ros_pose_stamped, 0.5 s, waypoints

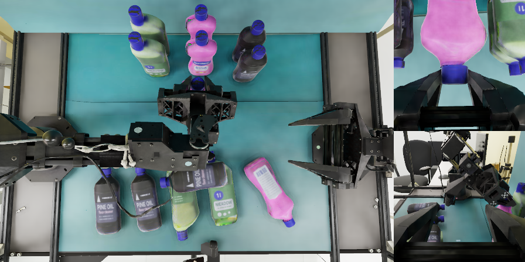R 8 -180 310, 4 100 5, 100 -4 4, 61. L 147 -3 228, 74 0 -67, 4 100 4, 27. Camera -2 3 701, 8 -1 -100, 0 -100 1
right_pose: {position: {x: 0.0080, y: -0.1800, z: 0.3104}, orientation: {x: -0.484, y: -0.488, z: -0.534, w: 0.492}}
right_gripper: {position: 0.0612}
left_pose: {position: {x: 0.1470, y: -0.0026, z: 0.2275}, orientation: {x: 0.025, y: 0.913, z: 0.010, w: 0.407}}
left_gripper: {position: 0.0273}

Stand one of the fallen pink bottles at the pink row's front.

right_pose: {position: {x: 0.0079, y: -0.1799, z: 0.3103}, orientation: {x: -0.484, y: -0.488, z: -0.533, w: 0.492}}
left_pose: {position: {x: 0.1579, y: -0.0122, z: 0.2305}, orientation: {x: 0.012, y: 0.908, z: 0.002, w: 0.420}}
left_gripper: {position: 0.0000}
